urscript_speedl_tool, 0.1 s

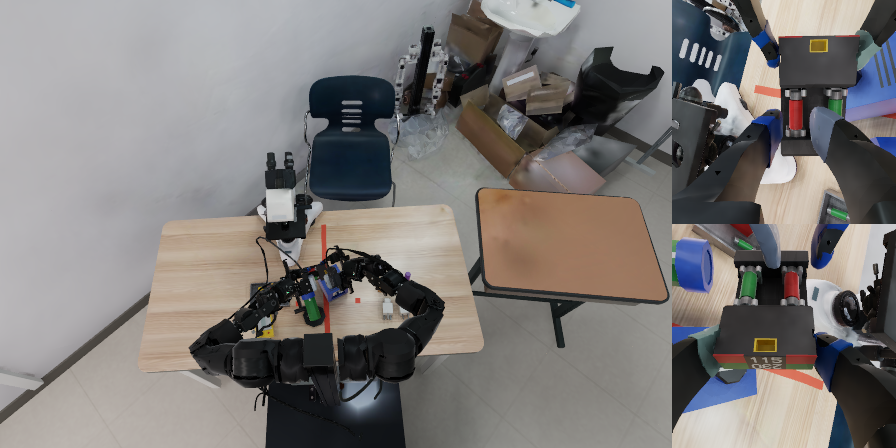R -60 1205 523, -76 61 22, -30 -63 71, 54. L -107 1186 509, 57 49 66, 29 63 -72, 18. Camera 1380, -2 86 50, 100 2 0

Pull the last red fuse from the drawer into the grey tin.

speedl(in_tool([0.000, 0.000, 0.000, 0.00, 0.00, 0.00]), a=5) # right
rq_move(223) # right
speedl(in_tool([-0.013, 0.008, 0.029, 0.01, 0.02, 0.02]), a=5) # left
rq_move(210) # left
